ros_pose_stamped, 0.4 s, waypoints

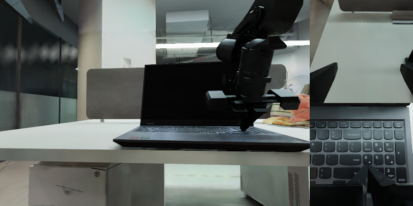R 382 -209 33, 47 -4 -88, -7 -100 1, 0. L 355 302 320, 78 -2 -63, -2 -100 1, 86. Camera -49 -17 77, 100 7 4, 7 -100 -1
right_pose: {position: {x: 0.3815, y: -0.2094, z: 0.0335}, orientation: {x: 0.969, y: -0.033, z: 0.243, w: 0.011}}
right_gripper: {position: 0.0000}
left_pose: {position: {x: 0.3548, y: 0.3022, z: 0.3202}, orientation: {x: 0.903, y: -0.008, z: 0.430, w: 0.010}}
left_gripper: {position: 0.0860}

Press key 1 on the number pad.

right_pose: {position: {x: 0.3809, y: -0.2214, z: 0.0447}, orientation: {x: 0.970, y: -0.033, z: 0.241, w: 0.015}}
left_pose: {position: {x: 0.3548, y: 0.3022, z: 0.3203}, orientation: {x: 0.903, y: -0.008, z: 0.430, w: 0.010}}
